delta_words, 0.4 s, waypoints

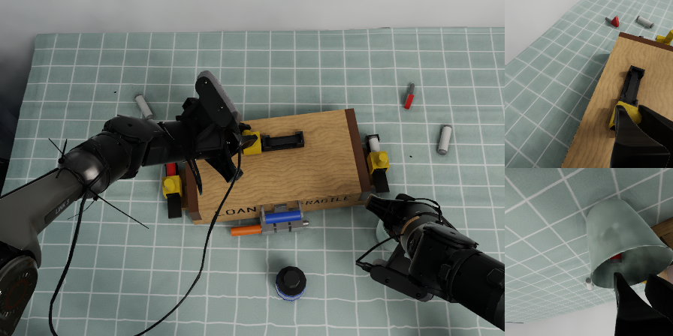R 210 755 235, 8 86 50, -92 -13 37, 22. L -32 733 355, 68 64 37, 49 0 -87, 15. Camera 849, -3 93 38, 100 3 0

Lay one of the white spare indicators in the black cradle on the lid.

R right 2 up 45 away 14 tipnear 1 cw 19 tipleft 13 open 6 L right 0 tipaway 0 close 15
